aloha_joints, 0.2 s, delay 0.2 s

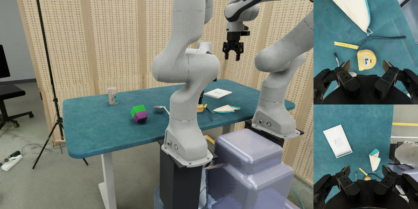R joints 0 -39 0 -154 -1 111 44, 317 -255 285, -6 -1 -100, -100 -2 6, 85. L joints -18 0 -26 -159 1 160 33, 281 -23 68, 1 -1 -100, -84 54 -2, 85. Camera -679 653 500, 86 -36 -37, -39 -92 0
[-0.316, 0.006, -0.452, -2.767, 0.014, 2.790, 0.576, 1.00, 0.000, -0.688, -0.002, -2.695, -0.015, 1.943, 0.766, 1.00]

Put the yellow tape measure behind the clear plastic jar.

[-0.318, 0.009, -0.442, -2.755, 0.018, 2.762, 0.580, 1.00, 0.000, -0.688, -0.002, -2.695, -0.015, 1.943, 0.766, 1.00]
